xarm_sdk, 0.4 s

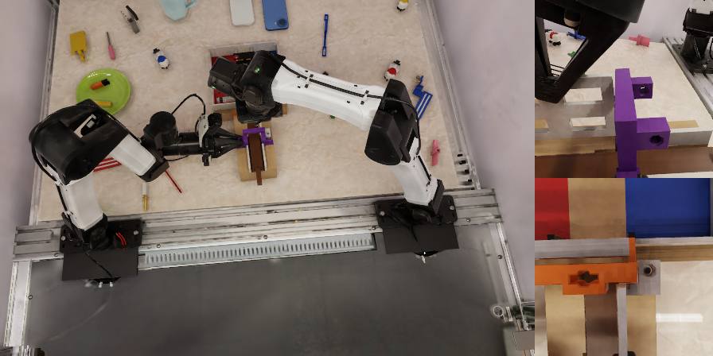R 257 -20 110, 25 0 -97, 4 -100 1, 4. L 200 39 78, 3 -99 -14, -99 -5 14, 13. Camera -143 -11 912, 28 -2 -96, -8 -100 0
right.set_servo_cartesian([257.0, -19.6, 110.4, 179.4, -14.3, 2.3])
right.set_gripper_position(34)
left.set_servo_cartesian([200.2, 38.6, 77.8, 134.6, -78.9, -42.4])
left.set_gripper_position(115)

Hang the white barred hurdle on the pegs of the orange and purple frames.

right.set_servo_cartesian([255.0, -21.7, 105.6, 180.0, -14.4, 2.1])
right.set_gripper_position(0)
left.set_servo_cartesian([200.3, 38.6, 77.8, 135.0, -78.9, -42.8])
left.set_gripper_position(3)
